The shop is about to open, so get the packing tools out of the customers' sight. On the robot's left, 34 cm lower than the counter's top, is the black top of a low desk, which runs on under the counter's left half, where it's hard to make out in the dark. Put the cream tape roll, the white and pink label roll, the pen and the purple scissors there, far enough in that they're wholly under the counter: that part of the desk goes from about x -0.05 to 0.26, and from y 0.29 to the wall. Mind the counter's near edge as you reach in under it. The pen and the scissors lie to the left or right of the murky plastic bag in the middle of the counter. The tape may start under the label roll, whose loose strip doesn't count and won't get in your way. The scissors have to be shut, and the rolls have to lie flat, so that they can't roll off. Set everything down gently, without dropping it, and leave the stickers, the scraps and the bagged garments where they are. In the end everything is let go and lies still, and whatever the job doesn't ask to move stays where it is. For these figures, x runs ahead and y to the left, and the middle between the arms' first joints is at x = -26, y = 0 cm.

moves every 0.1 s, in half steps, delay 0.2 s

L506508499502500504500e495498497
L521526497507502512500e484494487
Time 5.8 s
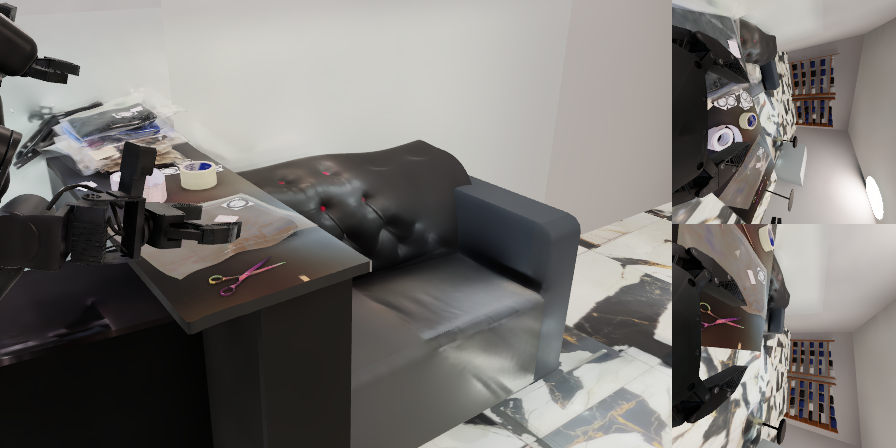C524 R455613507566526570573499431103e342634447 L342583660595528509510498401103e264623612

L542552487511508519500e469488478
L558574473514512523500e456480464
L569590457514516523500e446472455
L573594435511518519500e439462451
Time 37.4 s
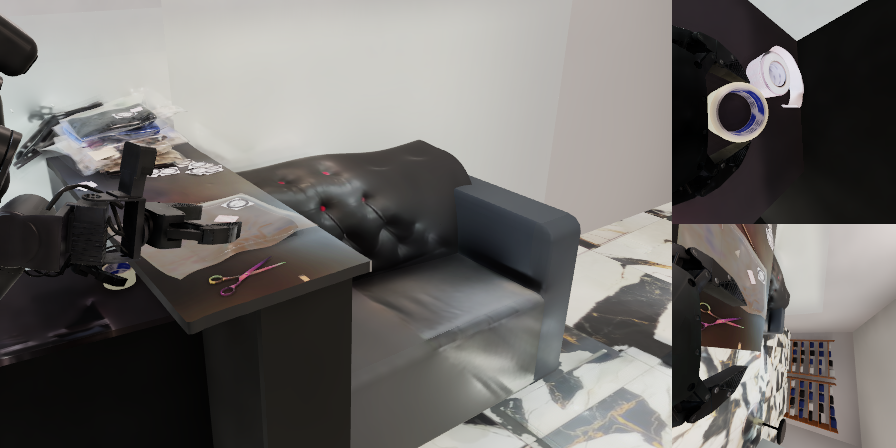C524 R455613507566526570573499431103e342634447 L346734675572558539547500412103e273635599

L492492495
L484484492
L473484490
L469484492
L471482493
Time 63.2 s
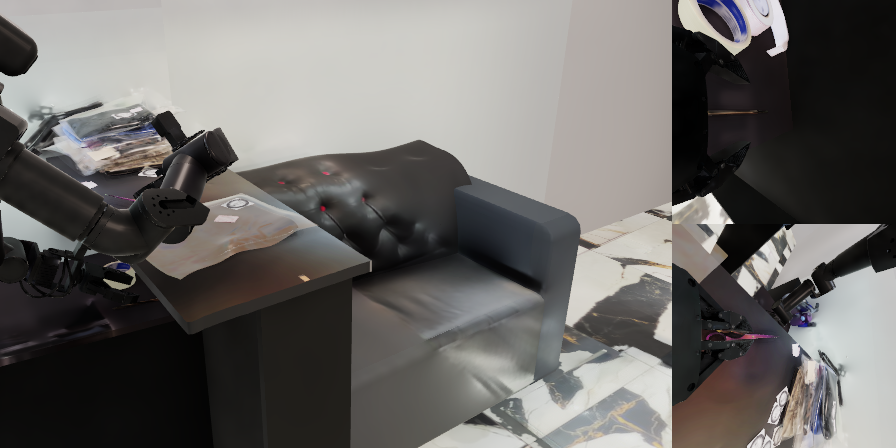C524 R383643608425556536543500590014e417615500 L366727642579550536541500409103e267634585

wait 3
R502516501
R502532501
R498532499
R497522498
R498508499501500503518
R501506498499500502518e506492499
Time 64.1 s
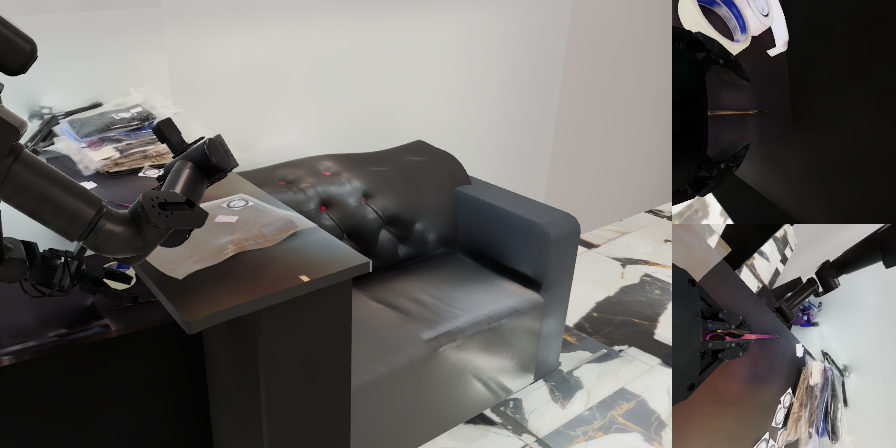C524 R383648608425556536543500590014e416616500 L366727642579550536541500409103e267634585

R501506498499500502515e508492498
R505506496498500499507
R505506496
R504504498
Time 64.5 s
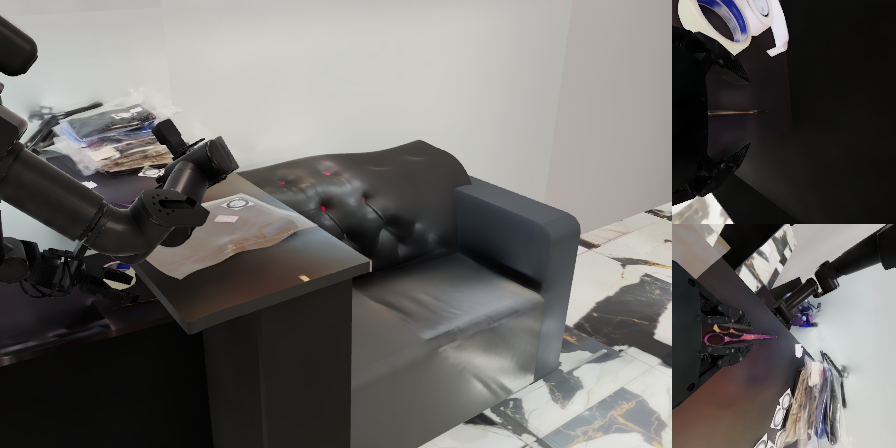C524 R382648609425555536543500590029e417615500 L366727642579550536541500409103e267634585

R504504498
R502504497
R513476492500500500512
R524450489500500500512
R517454496503500499509
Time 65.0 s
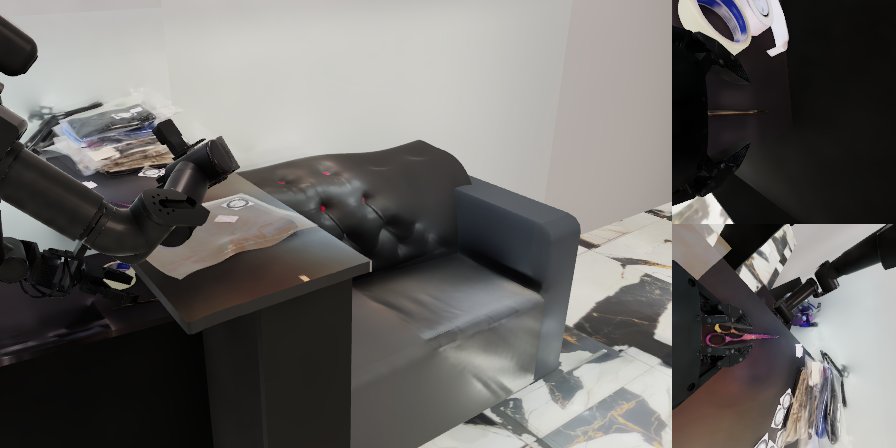C524 R383648607425556535543501590034e418614500 L366727642579550536541500409103e267634585

R505476503
R496492502
R496494502
R496494502
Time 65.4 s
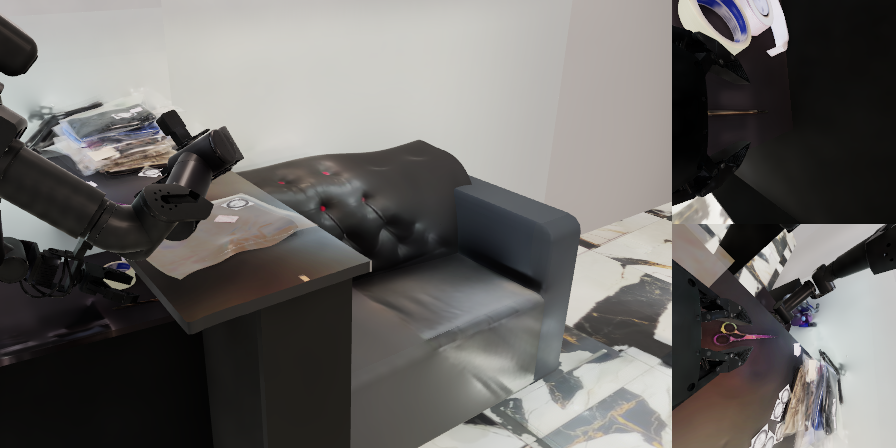C524 R386643607425556536543500590042e419613499 L366727642579550536541500409103e267634585

R496494502
R496494502
R497496501
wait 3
R508494491501502503500e502502489
R533478460502506508500e503510454
R566466417504512512500e505518408
R589456379506518513500e501516370
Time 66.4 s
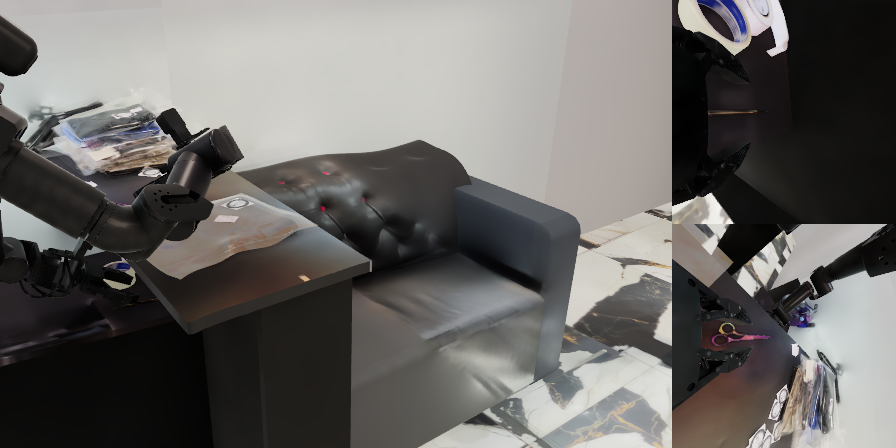C524 R387639604424553537544500590042e419613493 L366727642579550536541500409103e267634585

R591454349505518510500e494508348
R577456338502514504500e485494347
R554462347499510497500e480482363
R533470376497506493500e480476391
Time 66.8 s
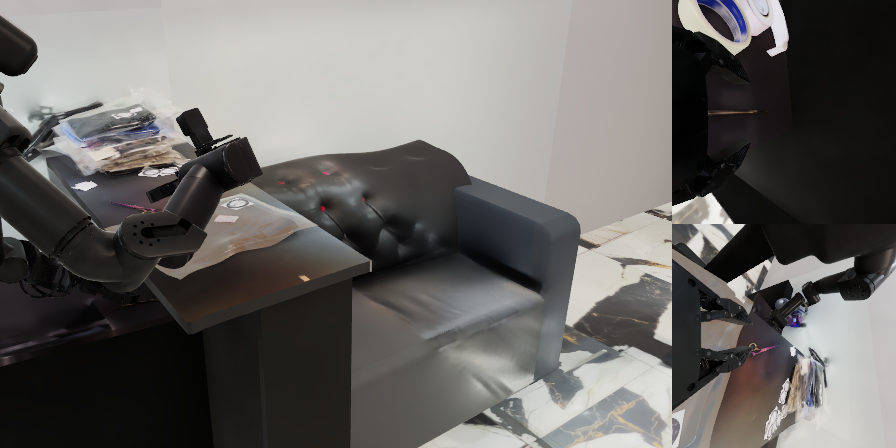C524 R404629576425546547553500585042e419614470 L366727642579550536541500409103e267634585

R516482420496504495500e485482431
R505494467e492492471
R501502491
R499504497
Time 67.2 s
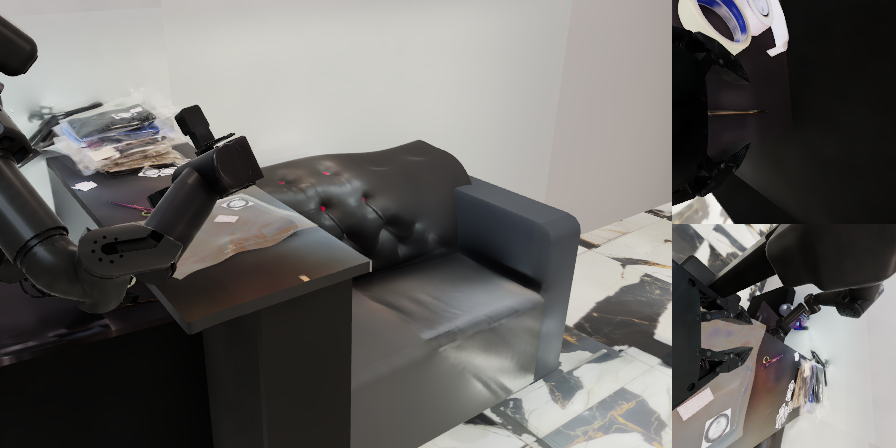C524 R409624559428549548555499583042e417611454 L366727642579550536541500409103e267634585

R499504497
R499504497
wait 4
L496494499e495496497
L483482494498500496500e480488490
L464466486496502495500e463476480
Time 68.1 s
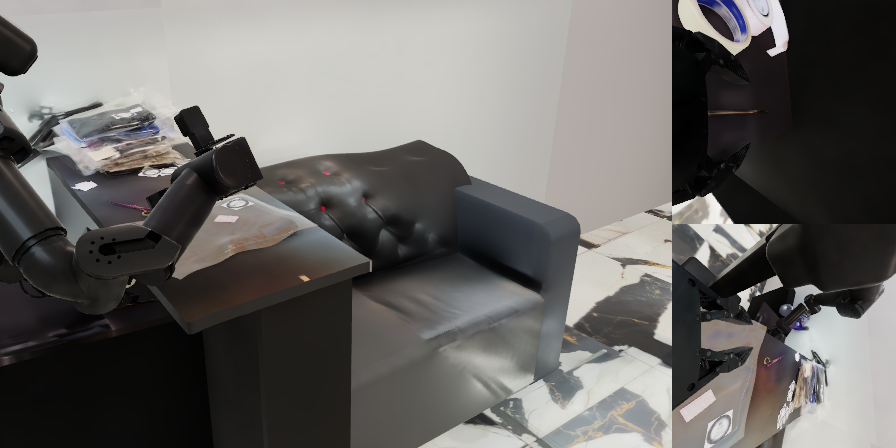C524 R409625558428549548555500583042e416611453 L366726642579550536541500409103e266633584

L442450479497504493500e445462471
L428430475498506492500e433446464
L415412469500510493500e425430458
L409392467502514494500e419414456
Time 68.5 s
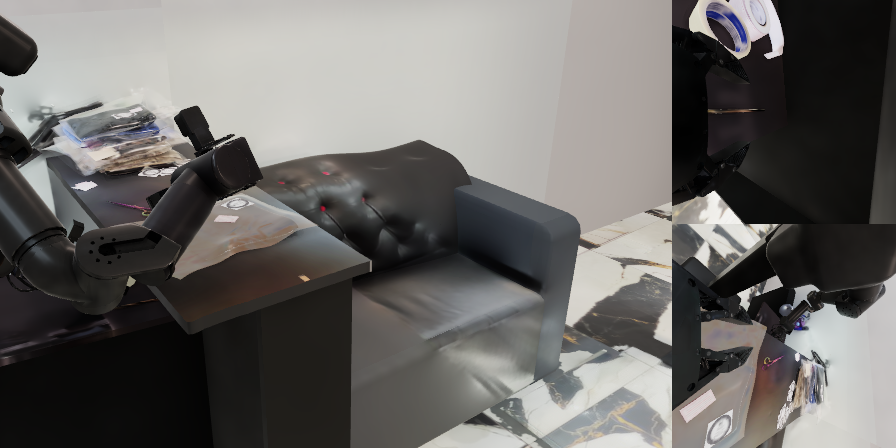C524 R409625558428549548555500583042e416611453 L358716638583545532538496407103e258626579

L409376464503516495500e420398458
L413364458505520496500e425386458
L423356445507526497500e433376464
L435356439507530500500e443368470
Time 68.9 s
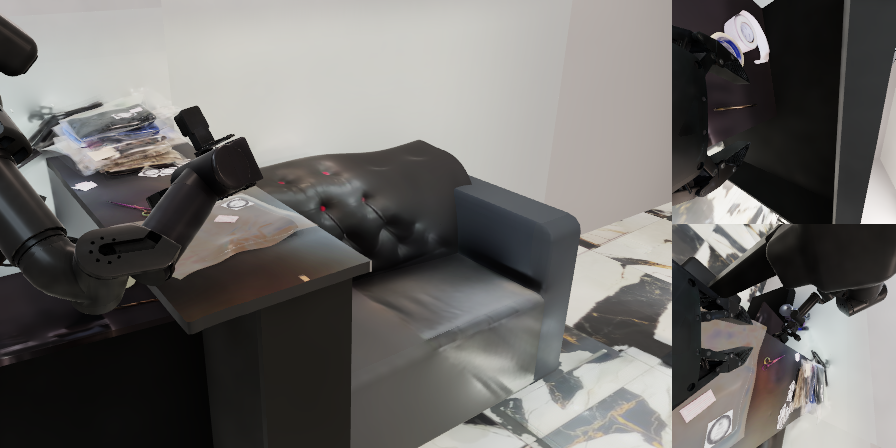C524 R409625558428549548555500583042e416611453 L345694631589540523527496404103e245612572

L448360430508532503500e456366476
L461370424507534504500e469368482
L472384422504534505500e480378490
L481402426504532505500e491392496
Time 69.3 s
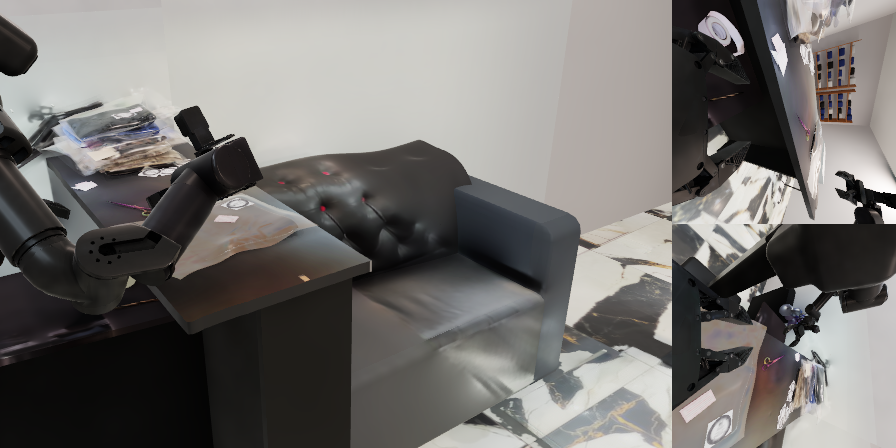C524 R409625558428549548555500583042e416611453 L334661616593537502501502400103e234585567

L489422433501528506500e497410498
L493444448499522504500e500432500
L496468469501512503500e502458501
L496488488e502480501
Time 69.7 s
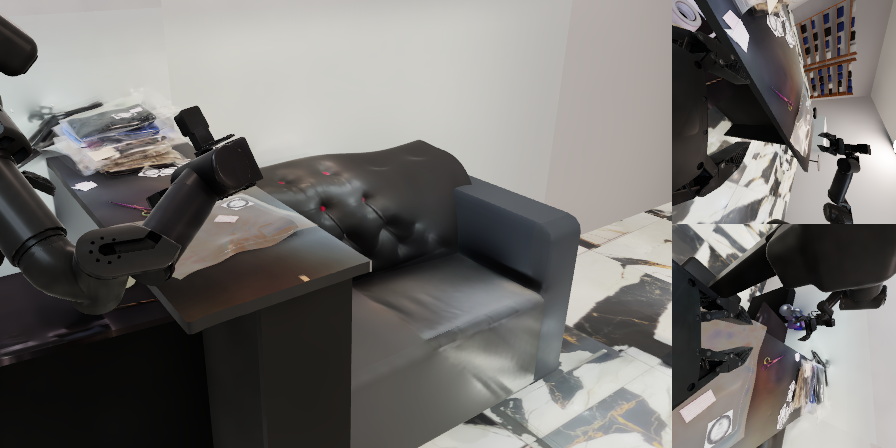C524 R409625558428549548555500583042e416611453 L332644603590539484481503402103e232568566

L498496496
hold
hold
hold
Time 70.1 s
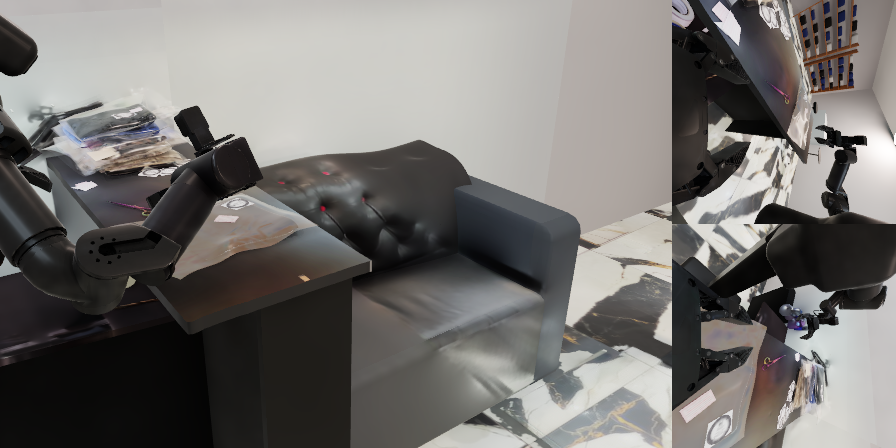C524 R409625558428549548555500583042e416611453 L332642601590540482479503402103e233564566

L508500505498502499500e497504512
L531504518497502498500e492522538
L564508530493504496500e490544570
L595504533490506493500e491564602
L621502531492512495500e502574628
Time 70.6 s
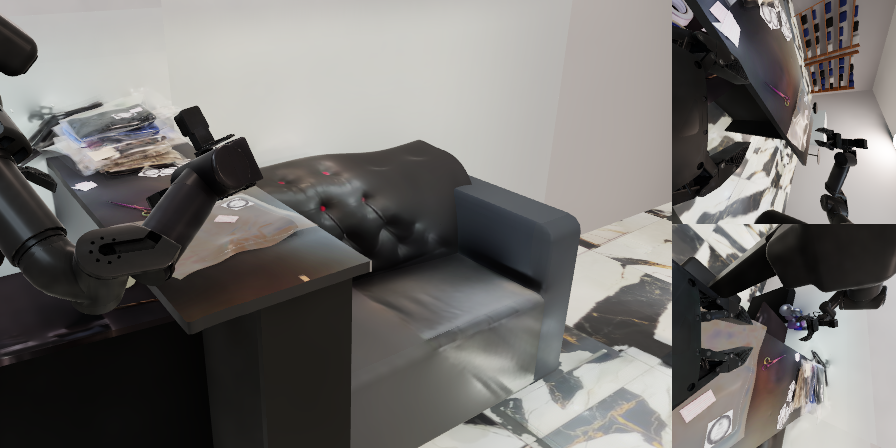C524 R409625558428549548555500583042e416611453 L337644605590539481480500402103e232568574

L637498520493518496500e520578649
L643492507498520499500e539574659
L638488494502524504500e558558657
L624484483507526507500e572542650
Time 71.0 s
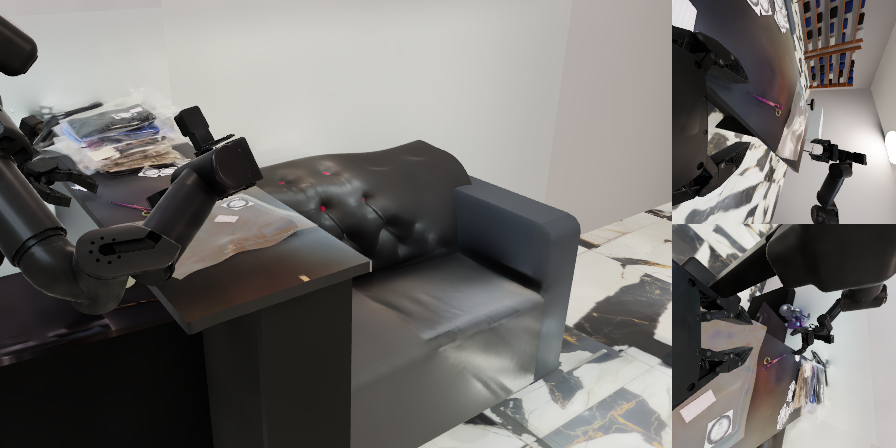C524 R409625558428549548555500583042e416611453 L358646611589537474475494403103e234580596

L606484481513524509500e578524632
L581486479518522509500e575508608
L557488482516518508500e561498578
L534490489509512504500e540496548
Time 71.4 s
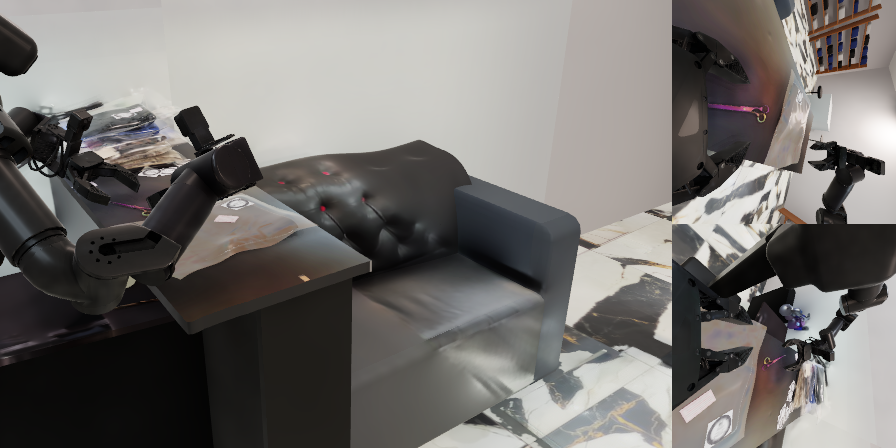C524 R409625558428549548555500583042e416611453 L380645609581545464462496408103e246587622

L515492495504506501500e517496521
L504498498
hold
hold
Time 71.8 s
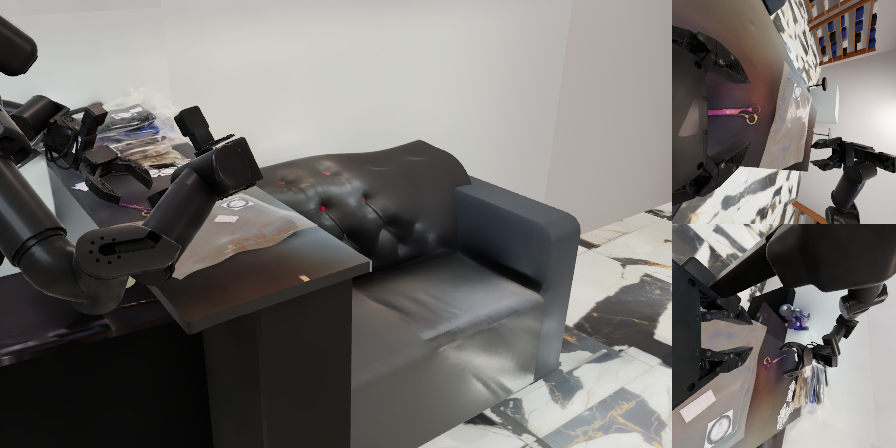C524 R409625558428549548555500583042e416611453 L386644607578550461456500410103e254587632

hold
L504512498500500500460
L509520497500500500460
L508526495499500502460
L505516496500500500460
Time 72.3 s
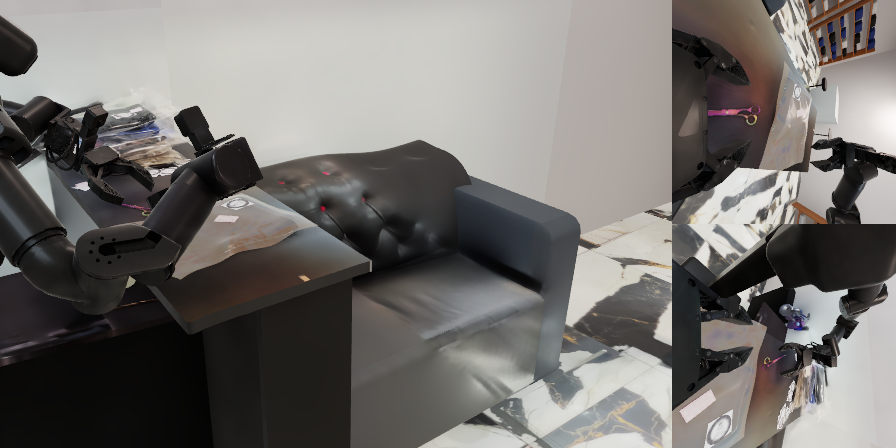C524 R409625558428549548555500583042e416611453 L387645607578550462456500410090e254587632

L501514498502500501466
L500516500500500500476
L499510502500500500475
L496508502501500503483
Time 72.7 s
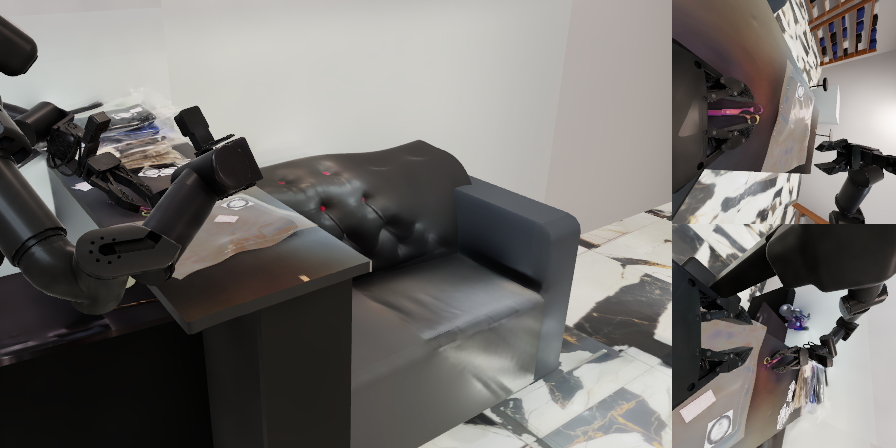C524 R409625558428549548555500583042e416611453 L388648606578549462456500410036e256587635

L494508501501500503470
L494508498499500502476
L494508498499502502483
L494508498499500502483
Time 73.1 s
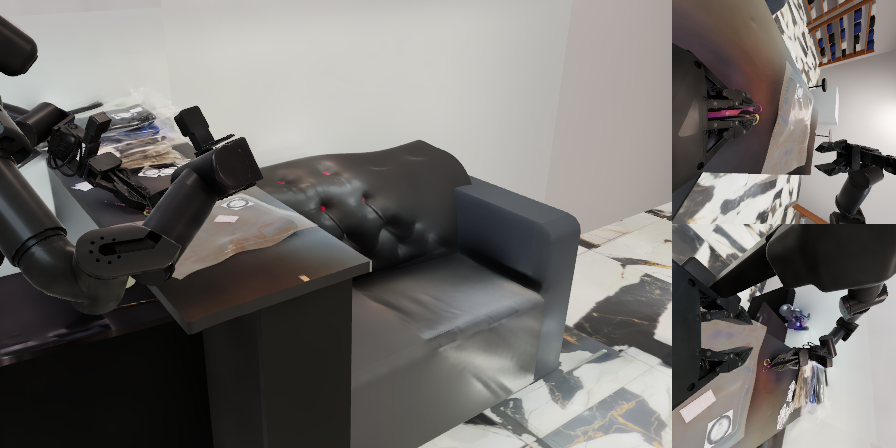C524 R409625558428549548555500583042e416611453 L388648607578549462456501410018e257587635

L496508499501500503483
L496496499
L497484501
L499472502
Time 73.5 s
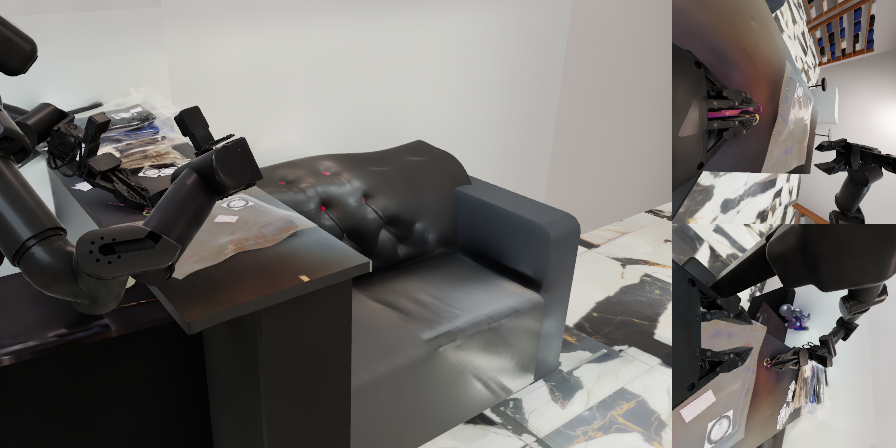C524 R409625558428549548555500583042e416611453 L388648606578549462456501410018e256587634

L502464501
L504462501
L504470501
L504480501
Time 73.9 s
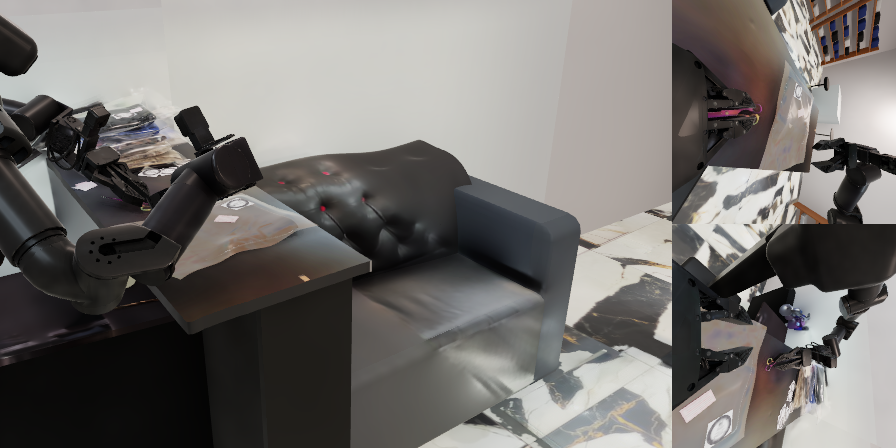C524 R409625558428549548555500583042e416611453 L387644606577551462456500410018e255587633

L502488501
L502492501
L503494499
L503494499
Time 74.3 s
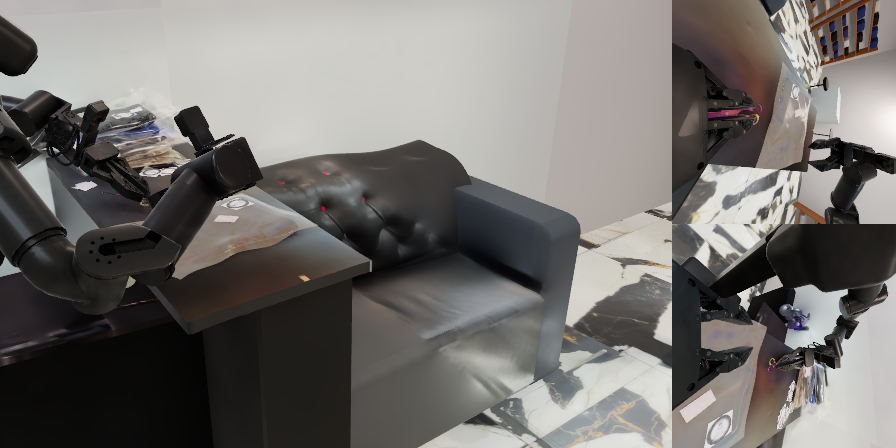C524 R409625558428549548555500583042e416611453 L387642606577551462456500410018e254587632

L503494499
L503494499
L502496501
hold
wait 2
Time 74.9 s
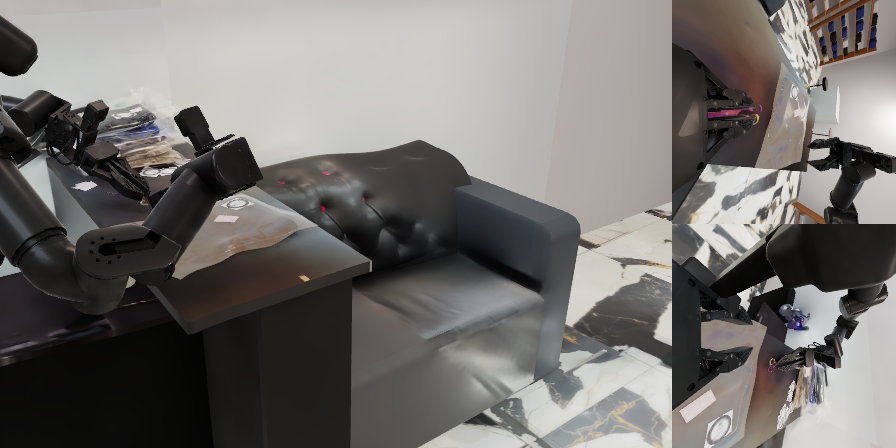C524 R408625558428549548555500583042e416611453 L387641606577550462456500410018e254587632

hold
L496496499497498498490e491500492
L482490502489494495490e470500469
L458486509481488492490e447494439
L436482518479482489490e429480411
L417482529480476490490e422462392
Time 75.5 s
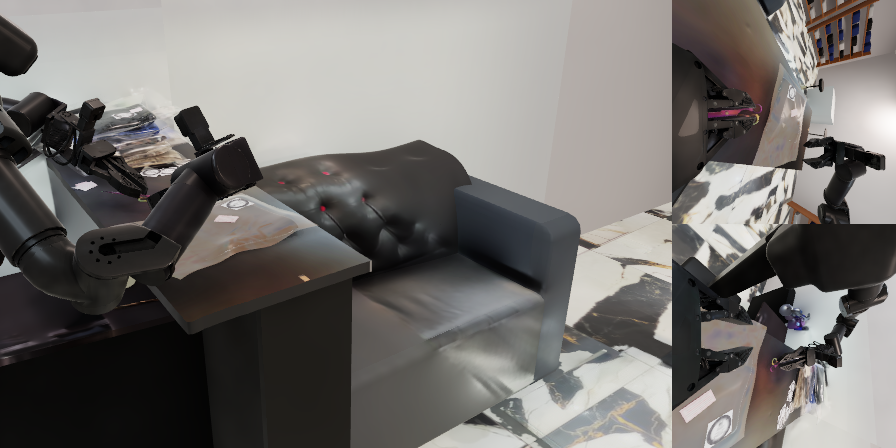C524 R408625558428549548555500583042e416611453 L384638606581544461458496409018e249585625

L405482536486476493490e429446385
L406484534492478495490e446436393
L419488529497482498490e462438411
L443498518498488503490e481456442
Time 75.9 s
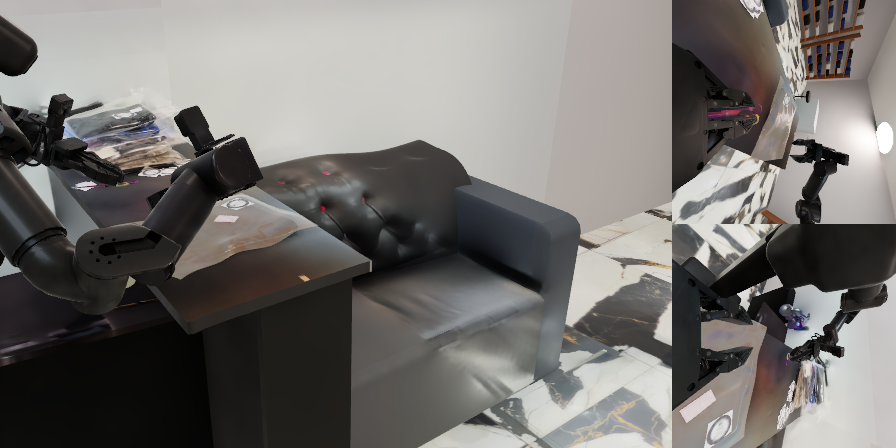C524 R408625558428549548555500583042e416611453 L368631612590532469471490405018e237579607

L473502509501494503490e491478473
L492500502
hold
hold
